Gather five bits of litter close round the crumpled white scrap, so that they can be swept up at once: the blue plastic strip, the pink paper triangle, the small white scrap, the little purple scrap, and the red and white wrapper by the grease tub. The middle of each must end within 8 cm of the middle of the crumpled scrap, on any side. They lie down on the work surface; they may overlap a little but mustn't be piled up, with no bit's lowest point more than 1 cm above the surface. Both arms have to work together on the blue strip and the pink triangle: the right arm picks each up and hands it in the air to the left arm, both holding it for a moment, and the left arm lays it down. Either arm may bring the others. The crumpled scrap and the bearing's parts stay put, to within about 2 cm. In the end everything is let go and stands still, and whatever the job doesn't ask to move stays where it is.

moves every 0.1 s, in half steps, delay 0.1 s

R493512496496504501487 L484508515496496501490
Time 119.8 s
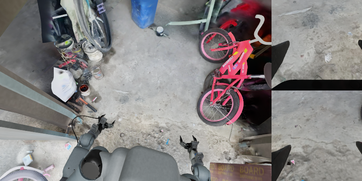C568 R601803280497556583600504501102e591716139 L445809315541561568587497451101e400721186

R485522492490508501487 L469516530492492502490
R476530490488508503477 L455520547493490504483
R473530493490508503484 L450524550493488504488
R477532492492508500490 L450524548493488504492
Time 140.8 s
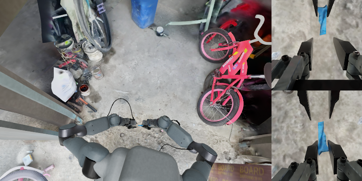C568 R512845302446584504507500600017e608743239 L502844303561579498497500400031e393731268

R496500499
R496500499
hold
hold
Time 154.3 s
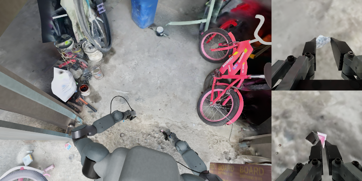C568 R565866292467581548584502554007e615741196 L499864331553582521536500407022e408745267

R508500498 L501494502500500500507
R511496501 L503486503
R513474500 L502466501
R515452502 L505446503
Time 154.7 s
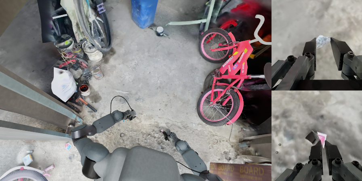C568 R566865291467582547584503555007e616740196 L499862331553583520536500407022e407744267

R508462506 L506460505
R502484506 L509482503
R501496502 L506494500
L504496501
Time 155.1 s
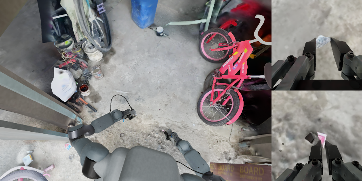C568 R567860291467582547584502555007e619737194 L499857331553582521536501407022e405742267

L504496501
L504496501
L504496501
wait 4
L490478501500490500500
L480456502502480501500
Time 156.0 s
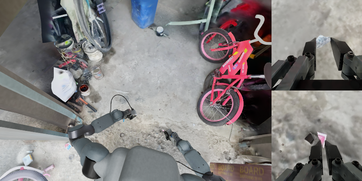C568 R567860292467582547584502555007e619737194 L499856331553582522537500407022e404742267

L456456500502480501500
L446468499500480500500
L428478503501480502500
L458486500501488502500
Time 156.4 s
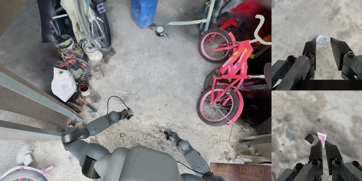C568 R567860292467582547584502554007e619737194 L490849332548582530551502414022e396738261

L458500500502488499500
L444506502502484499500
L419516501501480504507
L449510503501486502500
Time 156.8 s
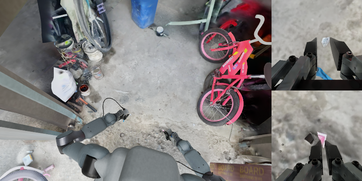C568 R567860292467582547584502554007e619737194 L481848332545582535559502419020e392735257

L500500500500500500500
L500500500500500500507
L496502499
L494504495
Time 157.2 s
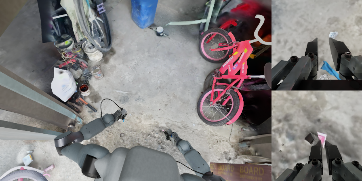C568 R567860292467582547584502554007e619737194 L476849333543582538563503423017e391734255

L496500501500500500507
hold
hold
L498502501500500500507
